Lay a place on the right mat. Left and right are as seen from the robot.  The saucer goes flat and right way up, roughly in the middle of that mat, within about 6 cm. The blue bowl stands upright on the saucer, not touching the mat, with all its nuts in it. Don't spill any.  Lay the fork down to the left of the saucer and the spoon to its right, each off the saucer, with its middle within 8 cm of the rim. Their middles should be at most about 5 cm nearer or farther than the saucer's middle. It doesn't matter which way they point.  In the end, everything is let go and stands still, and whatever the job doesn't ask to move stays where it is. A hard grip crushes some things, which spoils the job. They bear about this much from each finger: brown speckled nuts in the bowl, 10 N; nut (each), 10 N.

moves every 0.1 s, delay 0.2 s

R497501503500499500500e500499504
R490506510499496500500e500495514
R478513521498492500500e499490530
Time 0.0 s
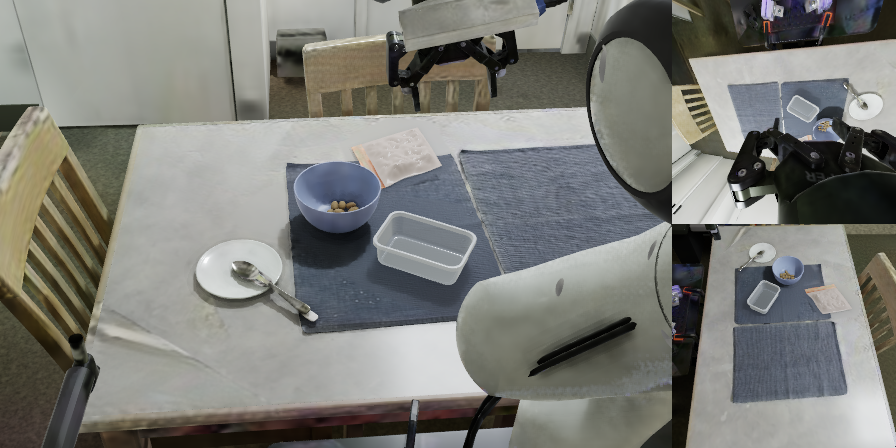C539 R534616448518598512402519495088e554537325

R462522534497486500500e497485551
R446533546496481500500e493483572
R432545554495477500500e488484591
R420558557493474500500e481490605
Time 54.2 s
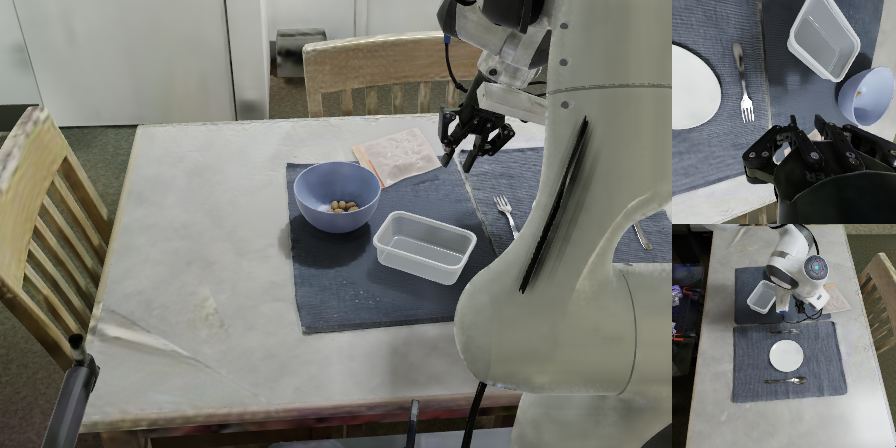C539 R544684515469595491406468488038e555561417

R431482486507484489500e472483480
R462486486504491494500e485486484
R492491487501497497500
R510494489
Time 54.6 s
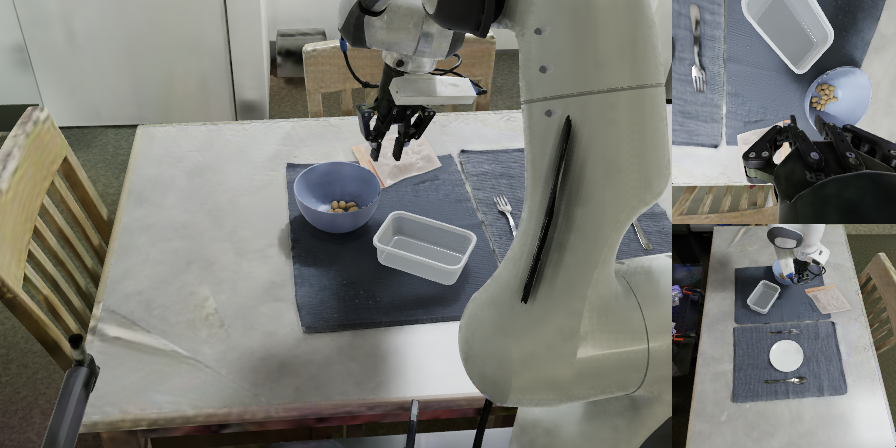C539 R515680514484599494407483466038e542559414

R515495490
R512495489
R507494489
R504494489
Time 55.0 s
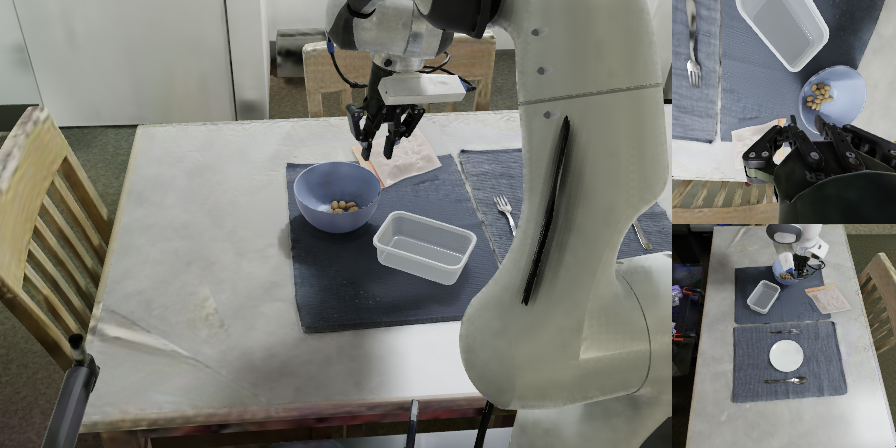C539 R514680514486599495408485465038e541558413

R501494492
R500496495
R499498498
hold
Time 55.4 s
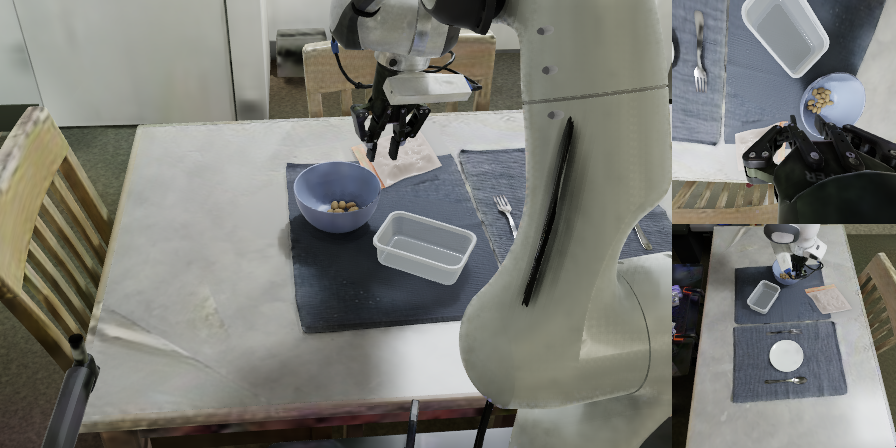C539 R516679512486599494407485465038e542557412

R499502501
R499503502
R500502503
R500502503
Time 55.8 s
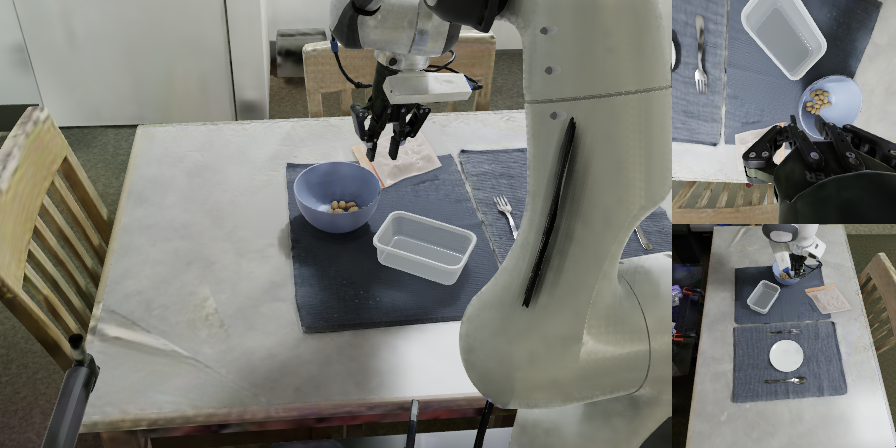C539 R516678511486599494407485465038e542556411

R500502503
R500502503
R499502502
R499502502
R496516501
R493531500
R494531500
R494533499
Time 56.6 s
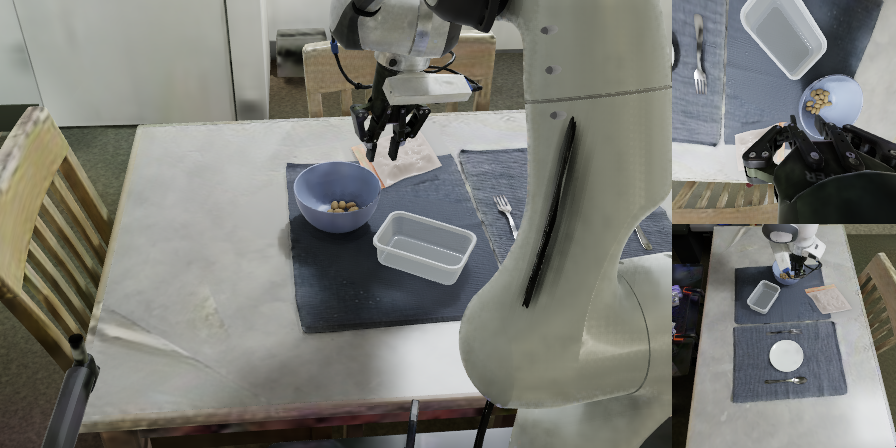C539 R515679511486599495407485465038e542556411

R495530499
R495526500
R495524500
R496516500
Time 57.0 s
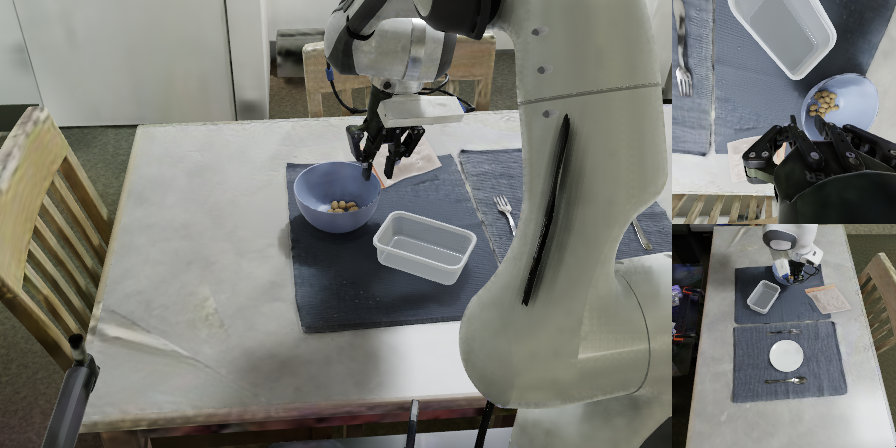C539 R514689510487599494407486465038e541560415

R496509501
R497503502
R497500502
R497500502
